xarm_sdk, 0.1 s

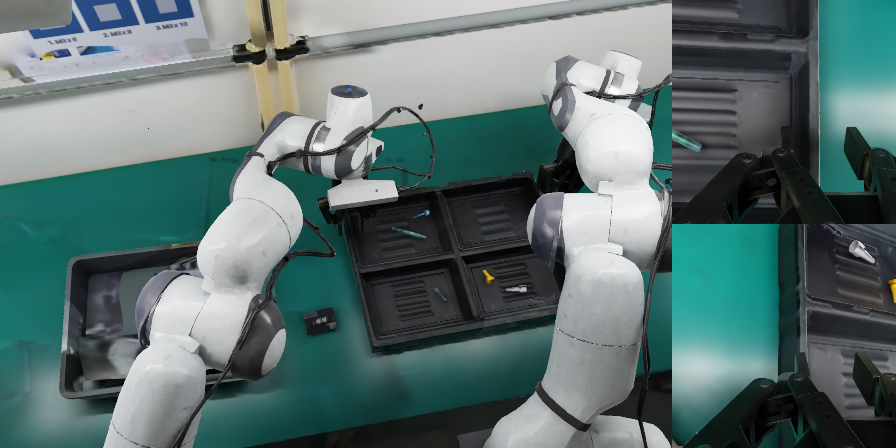R 511 -554 76, -52 37 -77, 0 90 43, 38. L 533 -101 79, -37 4 -93, -1 100 4, 43. Camera 2 30 1260, 42 -8 -90, -18 -98 0
right.set_servo_cartesian([511.1, -554.3, 76.3, 150.9, -28.3, -165.4])
right.set_gripper_position(367)
left.set_servo_cartesian([533.3, -101.3, 79.0, 177.3, -21.9, -178.3])
left.set_gripper_position(417)

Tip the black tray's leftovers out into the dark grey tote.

right.set_servo_cartesian([508.4, -556.2, 76.5, 151.3, -28.7, -165.1])
right.set_gripper_position(369)
left.set_servo_cartesian([533.9, -100.8, 77.4, 177.8, -22.3, -179.1])
left.set_gripper_position(414)
